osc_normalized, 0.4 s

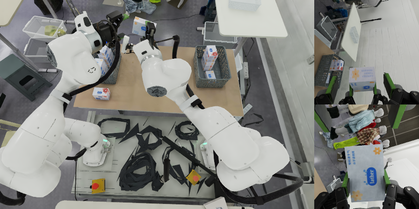R 396 47 533, 98 18 -9, 13 -27 95, 55. L 390 135 554, 77 -57 -27, 13 -28 95, 81. Camera -221 -24 1069, 42 2 -91, 4 -100 0

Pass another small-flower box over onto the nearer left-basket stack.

[-0.002, 0.000, 0.001, 0.001, 0.001, -0.003, 0.63, 0.088, -0.236, -0.067, 0.002, 0.002, 0.006, -0.99]
